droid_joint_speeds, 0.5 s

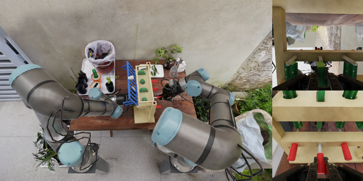R joints 61 -101 132 -96 -57 51, 357 -184 144, -4 64 -76, 100 5 0, 16. L joints 50 -75 136 -69 -226 -186, 349 -62 169, 9 -99 11, 100 9 0, 15. Camera -134 -17 1036, 52 0 -85, 0 -100 0

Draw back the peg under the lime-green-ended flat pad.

[-0.03, 0.01, -0.01, 0.02, -0.02, -0.04, 0.99, 0.00, 0.00, 0.00, 0.00, 0.00, 0.00, 0.83]
